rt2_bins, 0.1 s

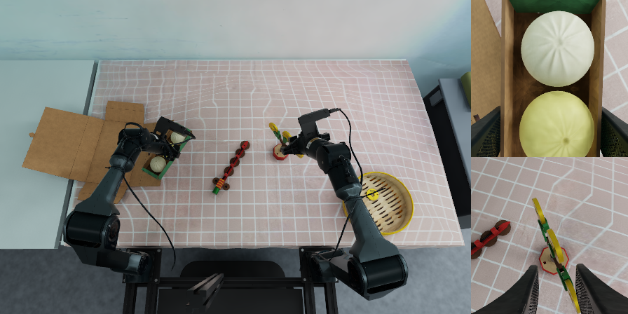R 360 -207 221, 56 19 -81, 32 -95 0, 28. L 371 214 122, 26 -16 -95, -50 -87 1, 68. Camera 6 -21 1016, 35 0 -94, 0 -100 0

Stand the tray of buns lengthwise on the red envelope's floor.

0 128 128 128 128 128 128 184 133 146 128 127 128 140 95
